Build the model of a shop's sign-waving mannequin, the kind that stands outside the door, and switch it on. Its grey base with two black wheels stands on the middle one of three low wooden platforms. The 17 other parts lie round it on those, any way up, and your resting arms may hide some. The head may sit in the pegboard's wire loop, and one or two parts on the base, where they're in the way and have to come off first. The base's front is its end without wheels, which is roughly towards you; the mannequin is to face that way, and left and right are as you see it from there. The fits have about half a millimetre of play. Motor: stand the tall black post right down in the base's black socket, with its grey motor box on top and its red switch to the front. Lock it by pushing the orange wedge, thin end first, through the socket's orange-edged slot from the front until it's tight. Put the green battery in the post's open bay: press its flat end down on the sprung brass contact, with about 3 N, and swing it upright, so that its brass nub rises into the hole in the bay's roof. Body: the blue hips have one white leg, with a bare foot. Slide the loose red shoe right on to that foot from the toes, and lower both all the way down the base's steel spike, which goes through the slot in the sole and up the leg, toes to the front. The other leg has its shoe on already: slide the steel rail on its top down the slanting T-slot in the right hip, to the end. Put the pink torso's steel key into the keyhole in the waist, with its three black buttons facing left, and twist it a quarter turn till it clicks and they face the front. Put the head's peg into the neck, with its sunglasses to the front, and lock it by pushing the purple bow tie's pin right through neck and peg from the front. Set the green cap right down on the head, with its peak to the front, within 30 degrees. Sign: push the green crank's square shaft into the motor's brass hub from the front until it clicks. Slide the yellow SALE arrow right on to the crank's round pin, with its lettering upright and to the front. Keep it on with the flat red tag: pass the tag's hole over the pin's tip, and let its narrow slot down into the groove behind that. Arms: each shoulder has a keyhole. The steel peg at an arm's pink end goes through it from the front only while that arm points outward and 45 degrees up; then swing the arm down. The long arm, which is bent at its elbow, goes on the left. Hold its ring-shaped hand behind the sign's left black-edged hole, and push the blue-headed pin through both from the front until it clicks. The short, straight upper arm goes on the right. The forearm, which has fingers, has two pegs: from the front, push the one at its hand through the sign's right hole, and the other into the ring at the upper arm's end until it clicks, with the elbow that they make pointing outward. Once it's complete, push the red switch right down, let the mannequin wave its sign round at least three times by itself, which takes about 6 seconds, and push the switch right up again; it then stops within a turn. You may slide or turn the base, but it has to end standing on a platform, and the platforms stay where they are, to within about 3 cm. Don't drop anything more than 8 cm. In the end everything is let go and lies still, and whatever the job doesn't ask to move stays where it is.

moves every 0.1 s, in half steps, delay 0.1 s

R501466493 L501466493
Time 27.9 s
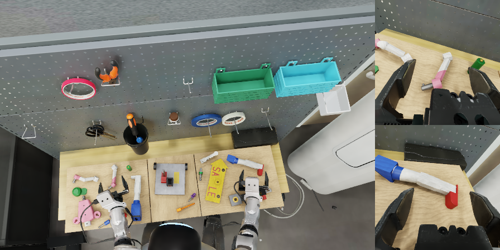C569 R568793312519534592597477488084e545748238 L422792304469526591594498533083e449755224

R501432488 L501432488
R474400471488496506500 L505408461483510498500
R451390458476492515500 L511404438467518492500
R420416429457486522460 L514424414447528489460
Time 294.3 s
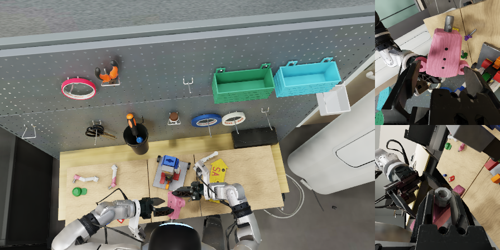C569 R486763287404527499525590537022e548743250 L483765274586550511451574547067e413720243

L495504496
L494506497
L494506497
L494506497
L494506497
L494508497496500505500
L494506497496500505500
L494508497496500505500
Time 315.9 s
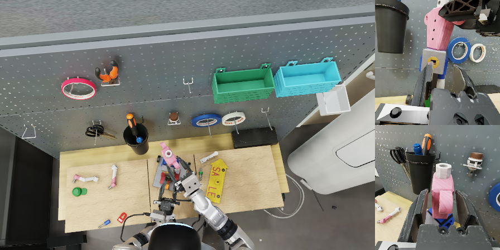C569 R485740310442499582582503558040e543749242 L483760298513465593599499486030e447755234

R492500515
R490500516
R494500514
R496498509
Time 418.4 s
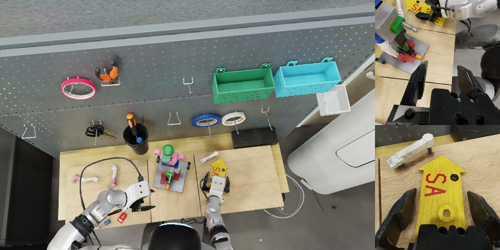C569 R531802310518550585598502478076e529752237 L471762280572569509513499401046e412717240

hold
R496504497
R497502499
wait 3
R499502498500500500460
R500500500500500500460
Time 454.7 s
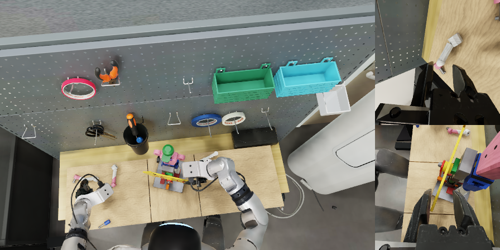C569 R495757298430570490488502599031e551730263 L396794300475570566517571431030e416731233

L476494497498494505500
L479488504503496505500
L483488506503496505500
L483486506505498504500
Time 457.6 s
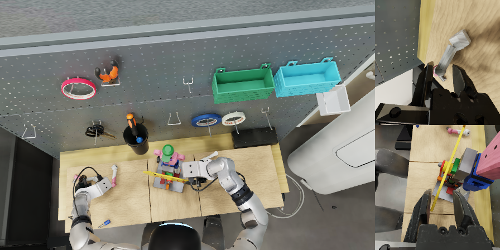C569 R495757298430570490488502599031e551730263 L393801306474571565516570430030e421737245

L484494504
L486490503
L488488506505496502500
L488488506505496502500
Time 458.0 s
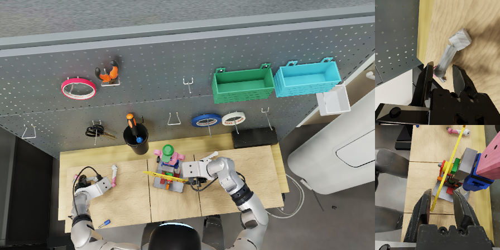C569 R495757298430570490488502599031e551730263 L392802306474572565516569430030e422738246

L488488506
L488490504
L488490504
L488490504
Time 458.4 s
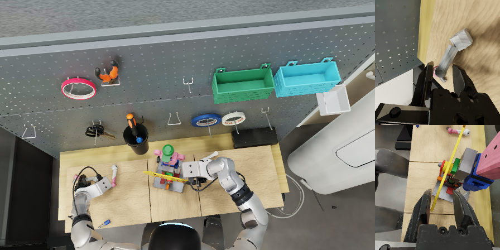C569 R495757298430570490488502599031e551730263 L392801306474571565516570430030e422738246

L491490505
L491490505
L491492505
L491492505
L488492504
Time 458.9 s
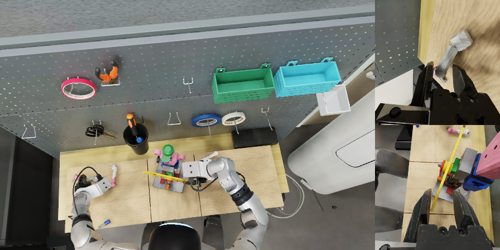C569 R495757298430570490488502599031e551730263 L392801306474571565516570430030e422738246

L491490505
L491490505
L492490506
L489490506
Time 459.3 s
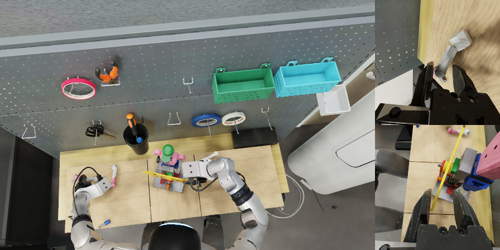C569 R495757298430570490488502599031e551730263 L392801306474571565516570430030e422738246

L488490504
L485488506
L482484509
L481484507
L485486506
L485488506501498502470
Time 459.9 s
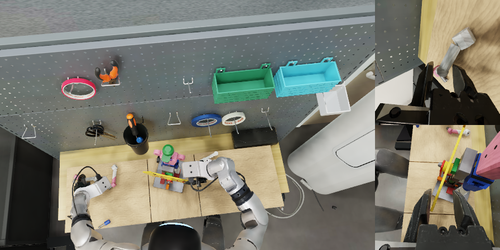C569 R495757298430570490488502599031e551730263 L391801306474571565516570430030e422738247

L487488505501498502470
L486490503501498502482
L488490502502498504484
L488490504504498503484
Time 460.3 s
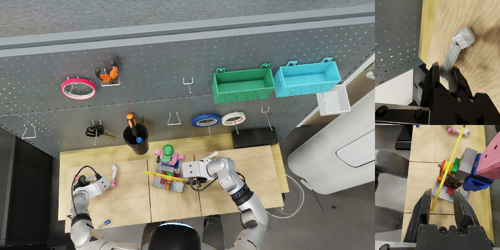C569 R495757298430570490488502599031e551730263 L391801307474571565516570430016e422737247

L488490504504498503484
L494478501
L497468499
L498442505
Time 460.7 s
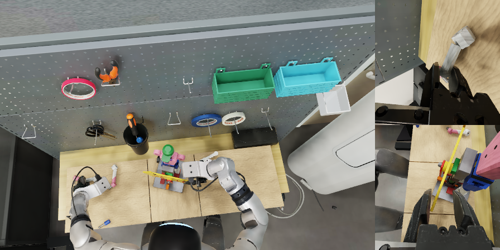C569 R495757298430570490488502599031e551730263 L391800305474572564514569429016e421736245

L497422515506496499490
L493436517506496499490
L498462519508496498490
L494482514506496499490
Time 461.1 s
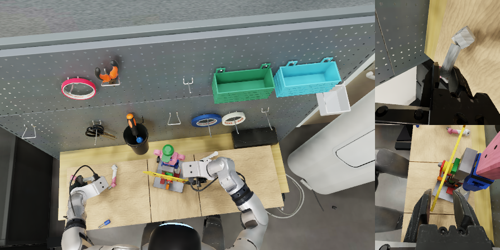C569 R495757298430570490488502599031e551730263 L392792305474572565514569429016e417732240

L489484510504496500490
L488484508
L488484508504496500490
L487484509505496502490
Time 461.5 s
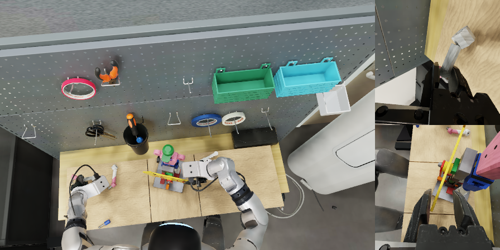C569 R495757298430570490488502599031e551730263 L392792305474572564515569429016e417732240

L487484509505496502490
L488484508505496502490
L489484510505496502490
L489484510505496502490
L488484508505496502490
L489484510
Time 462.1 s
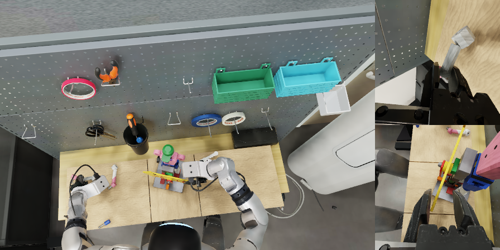C569 R495757298430570490488502599031e551730263 L392792306474572564515569429016e417732240

L489484510
L488486508
L488486508
R497490495489508513500 L519480497505502484490
R495480487477516525500 L549474486503506467490
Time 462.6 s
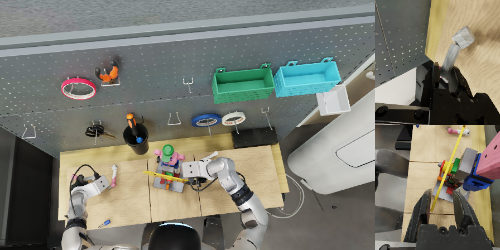C569 R495756298429570490489503599031e551731262 L392792305475572564516569429016e416731238

R494466480463524542500 L588450484508512442490
R496454479456526550500 L609426493516514426490
R499450480453526553500e517518468 L621410498520514417490
R502448478452526554500e517518467 L624402501524512416490
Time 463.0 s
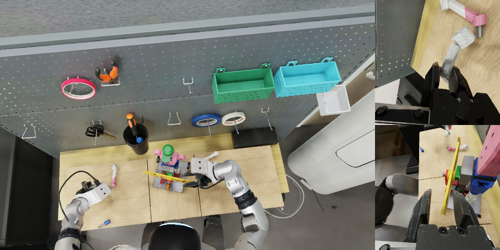C569 R495751295412546488501526597031e552735258 L410787297508576565535558427016e414726231

R501458475447522554500 L623400502524512416490
R496464471445520555500 L621400498522514417490
R494474471443518552500 L619402495522514417490
R494482471443516550500 L617406487519514416490
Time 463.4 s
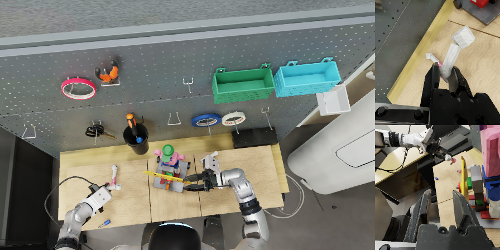C569 R495746290401514492501556583031e552740251 L432773294547556568555541428016e414724224

R492484472443514550500 L615408483518514417490
R495490473440512549500 L614410481516514417490
R499490476440512549500 L615416474514514418490
R501492477440512549500 L615416474513514417490
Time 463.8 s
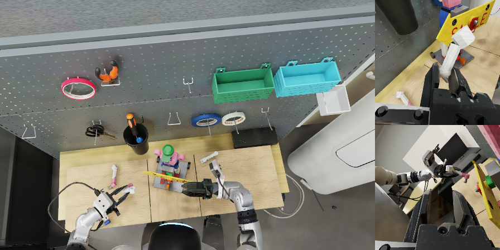C569 R494745286401483502488579560031e548746243 L453760290572521566564517425016e418730220

R505490479442512548500 L614416473515514416490
R509490482442512548500 L613418471513516417490
R511492486452510543500 L614420468512516419490
R510494488462508535500 L613422466512518419490
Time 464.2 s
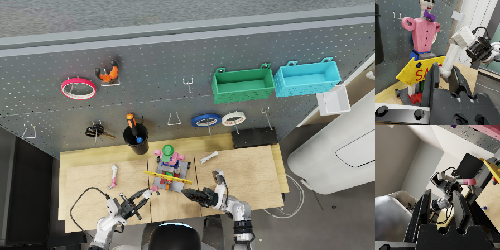C569 R496744283410461520468589534031e544750235 L473746285577478560560491420016e426740218

R504496491479504520500e499502480 L593436470510516432490
R500496491489500510500e505500488 L574452473508514446490
R497498490496498505500 L539476484504508473490
R495500491497496506500 L518490491501504488490
